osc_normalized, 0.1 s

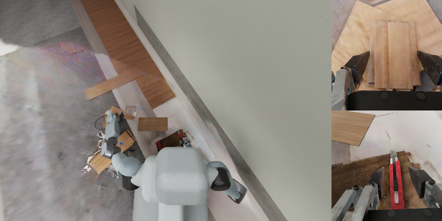R 291 -115 85, 68 23 -70, 32 -95 1, 41. L 517 619 37, 38 33 -87, 64 -77 -1, 76. Camera 67 48 1481, 34 0 -94, 1 -100 0

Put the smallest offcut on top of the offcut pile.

[0.000, 0.000, 0.000, 0.000, 0.000, 0.000, 0.19, -0.015, -0.071, 0.048, 0.002, 0.001, 0.107, -0.52]
